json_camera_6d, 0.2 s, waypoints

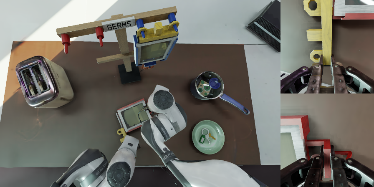R 76 76 739, -2 16 99, 92 -37 8, 12. L -63 311 682, 0 21 98, 92 -39 8, 18. Camera 763, 2 -15 -99
{"right": {"position": [0.076, 0.076, 0.739], "rotation": [-0.382, -0.913, 0.142, 0.924, -0.374, 0.082], "gripper": 0.012}, "left": {"position": [-0.063, 0.311, 0.682], "rotation": [-0.396, -0.897, 0.196, 0.918, -0.387, 0.083], "gripper": 0.018}}

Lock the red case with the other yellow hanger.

{"right": {"position": [0.076, 0.077, 0.741], "rotation": [-0.388, -0.910, 0.145, 0.921, -0.379, 0.084], "gripper": 0.000}, "left": {"position": [-0.070, 0.293, 0.689], "rotation": [-0.388, -0.908, 0.157, 0.922, -0.380, 0.078], "gripper": 0.000}}
